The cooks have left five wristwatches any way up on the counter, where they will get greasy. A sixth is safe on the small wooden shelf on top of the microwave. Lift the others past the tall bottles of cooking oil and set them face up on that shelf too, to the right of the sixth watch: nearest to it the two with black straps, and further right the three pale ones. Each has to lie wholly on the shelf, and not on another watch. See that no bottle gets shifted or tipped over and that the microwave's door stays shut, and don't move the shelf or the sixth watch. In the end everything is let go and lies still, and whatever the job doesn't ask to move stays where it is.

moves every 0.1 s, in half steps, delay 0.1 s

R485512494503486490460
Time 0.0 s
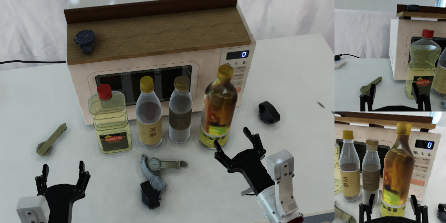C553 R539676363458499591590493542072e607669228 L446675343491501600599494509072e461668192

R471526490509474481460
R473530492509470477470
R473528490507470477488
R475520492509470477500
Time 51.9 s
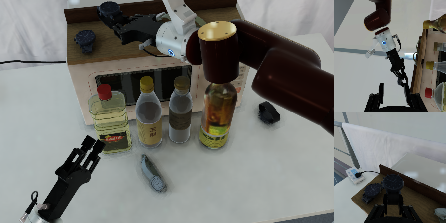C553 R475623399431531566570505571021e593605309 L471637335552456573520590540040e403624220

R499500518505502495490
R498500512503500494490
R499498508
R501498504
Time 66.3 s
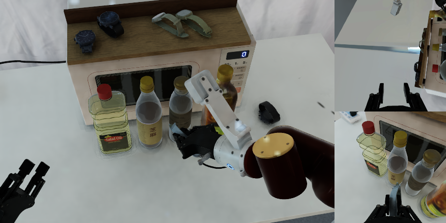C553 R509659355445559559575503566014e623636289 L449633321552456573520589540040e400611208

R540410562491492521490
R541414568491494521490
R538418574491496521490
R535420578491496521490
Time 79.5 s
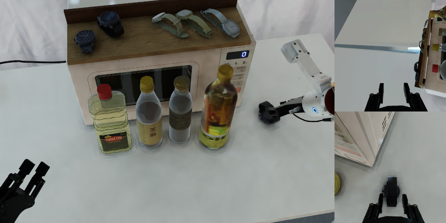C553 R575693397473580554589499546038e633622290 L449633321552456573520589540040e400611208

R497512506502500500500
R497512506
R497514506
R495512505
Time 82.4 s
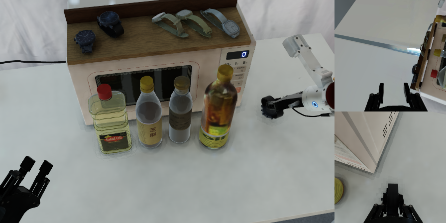C553 R572691399465578552588508547023e632621291 L450632322549454574535588532040e400612208

R498448473491498537490 L516498504484512467500
R495456467491498535490 L518498503482512467500
R490458460491496535490 L520500505482510467500
R486456458491496537490 L520498503485510465500
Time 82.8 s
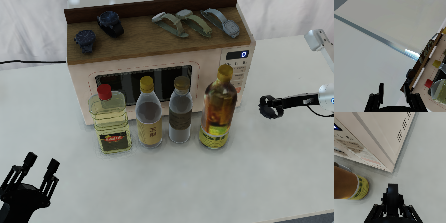C553 R569681391441568544579538548023e639619285 L452632323542451576559579517040e401615209

R486456458489498537490 L524500503485512465500
R482454457489498535490 L524502503485512465500
R478452456491498535490 L526500504485512465500
R476450456491498535490 L527502506484510467500
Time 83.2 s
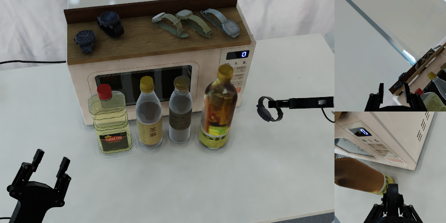C553 R566672383426555538567559545023e643619281 L456632324537450578577564505040e401617210

R488472472493498519490 L518502503491506480500e505518497
R483470475493498519490e507512483 L520502501493506481500e507520497
R468450467492500529490e509514479 L520500505488508472500
R476464472495500523490 L520500503491508479500
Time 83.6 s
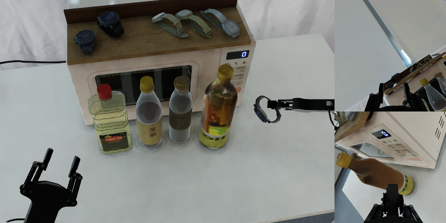C553 R561664377416542535554573542023e646620277 L460632325532451581587549496040e402621211

R476470472495498521490 L522502501491506479500
R464458467492500531490 L527502506488508472500
R473470476495500521490 L526500502493506481500
R469476473493498521490 L526502502491506479500
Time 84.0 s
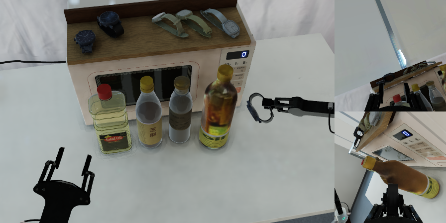C553 R555656371410527533539584538023e648622273 L465633326527452583594533488040e403624212

R458460470491500533490 L533506507486508468500
R469476475495500521490 L528502502493506479500
R467484475495498521490 L528500502493506481500
R455468473493500533490 L536504505488508470500
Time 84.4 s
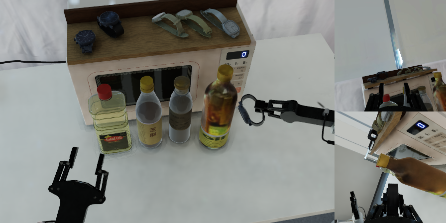C553 R549651366406513532524591534023e648624271 L470634327522453586597515483040e405629215

R443472464492498539490 L550506503487510464500
R443476462492498539490 L552508505487510464500
R445478464491498537490 L554508504485510464500
R445478464493498537490 L554508502485510465500
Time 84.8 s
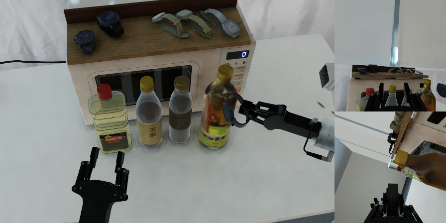C553 R537644359406486532495596528023e644632270 L480636329515458590596485476040e409637218

R442480466492498539490e463562491 L559506500487510466500
R442482466492498539490e455568490 L559508500487510464500e537552509
R444482468492500539490 L563510499485510464500e541554508
R444486470492500539490 L559510498485508465500
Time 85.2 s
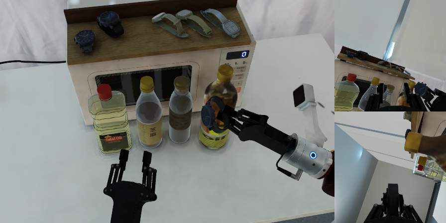C553 R527640353412464532471593524023e638641269 L491638329512463592588461473040e415645221

R466494481495500523490 L563508497487508466500
R489504494497500506490 L565512495485510464500
R502498502 L565512495485510464500
R502498502 L561508495488510468500
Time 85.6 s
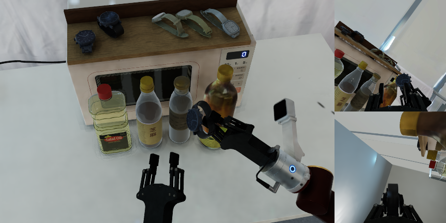C553 R521639350418454533459589522023e632648268 L505640329509471595571434473040e425655225

R502496502 L539506495491506480500
Re495508493 L531508498492506483500e527522494
Re495510491 L532506501491506479500e531522492
L526506502491504480500
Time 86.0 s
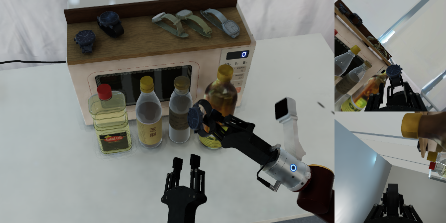C553 R521639350418454534459589522023e632648268 L513641328510476596560424474040e431659226

L518502501494504487500
L514500504495504489500
L513500508495504489500
L511496510497504490500e517510496
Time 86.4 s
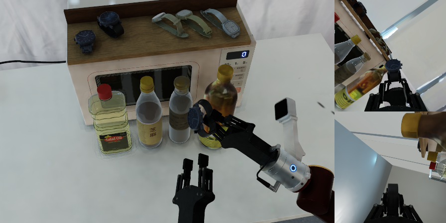C553 R521639350418454534459589522023e631649267 L516642329511480597551417477040e435662226

L510498512497502490500e519512493
L506502513493502489500
L508500511495502489500
L503494507499502494500
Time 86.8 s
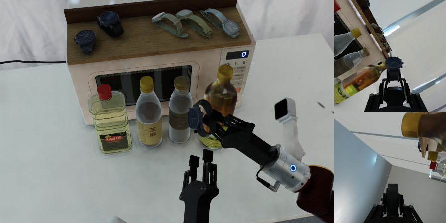C553 R521639350418454534459589522023e631649267 L519642332512482598542412479040e438663226

hold
Le503502494
Le505504495
hold
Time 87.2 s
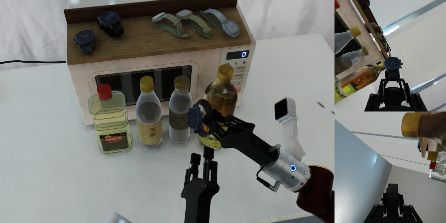C553 R521639350418454534459589522023e631649267 L519641332512482598542412479040e438663226

hold
hold
L501500506500498502500
L505500511
L505500511500498502500
